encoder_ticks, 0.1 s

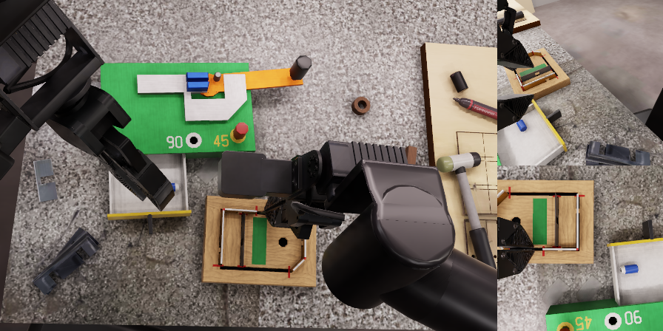R joints -54 -39 84 -122 21 65 74, 331 -78 49, -3 10 -99, 96 27 0, 2. L joints -92 55 -115 -103 -46 -52 -1, 284 84 128, -24 -66 -71, 24 67 -71, 33. Camera 142 55 866, 28 -9 -96, 30 -94 18
1439,1604,3001,654,2282,2785,2894,2,1000,2676,737,881,1525,1457,2037,33

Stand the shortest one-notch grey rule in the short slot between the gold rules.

1442,1605,3002,658,2282,2783,2891,0,1000,2676,737,881,1525,1457,2037,34
